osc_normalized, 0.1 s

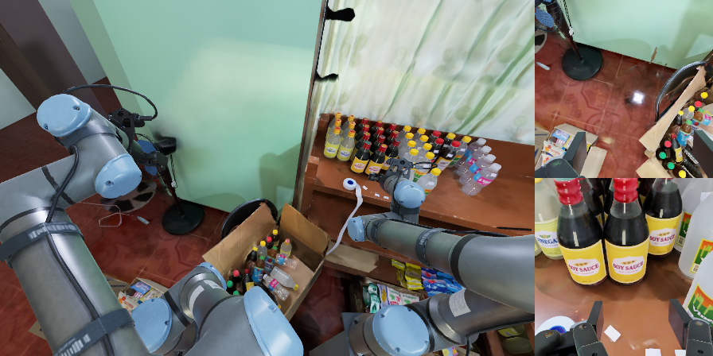R 548 -459 554, 79 -22 -57, -27 -96 0, 57. L 376 395 746, 48 0 -88, 2 -100 1, 88. Camera -109 41 1237, 68 -1 -74, 1 -100 3

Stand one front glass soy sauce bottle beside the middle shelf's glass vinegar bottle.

[0.128, 0.061, 0.095, 0.002, -0.001, -0.012, -0.31, 0.000, 0.000, 0.000, 0.000, 0.000, 0.000, -1.00]
